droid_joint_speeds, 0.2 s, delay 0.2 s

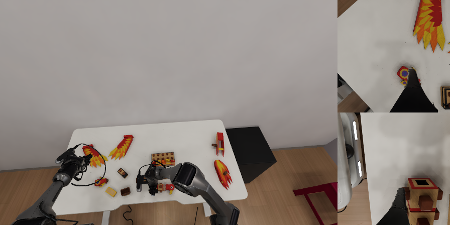R joints 56 130 -74 -2 33 -33, 220 28 49, 2 4 -100, 100 0 2, 68. L joints 2 78 -46 27 43 -63, 287 386 248, 31 31 -90, 73 -69 1, 43. Camera -61 -56 1073, 63 -4 -77, -8 -100 -1

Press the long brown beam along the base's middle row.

[-0.05, -0.04, -0.08, 0.00, 0.10, 0.67, 0.31, 0.00, 0.00, 0.00, 0.00, 0.00, 0.00, 0.56]
